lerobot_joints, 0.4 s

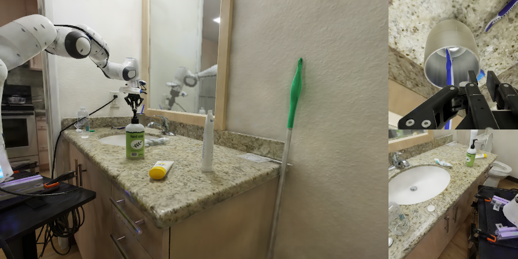R joints -4 48 13 -65 -1 128 -16, 830 95 139, 26 17 -95, -34 94 7, 20. Camera -282 -843 221, 91 39 -15, 40 -92 4
{"j1.pos": -3.7, "j2.pos": 48.3, "j3.pos": 13.2, "j4.pos": -64.5, "j5.pos": -1.0, "j6.pos": 128.5, "j7.pos": -16.4, "grip.pos": 23}

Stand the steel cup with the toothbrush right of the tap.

{"j1.pos": -3.7, "j2.pos": 50.2, "j3.pos": 13.3, "j4.pos": -65.1, "j5.pos": -0.5, "j6.pos": 131.0, "j7.pos": -15.7, "grip.pos": 39}
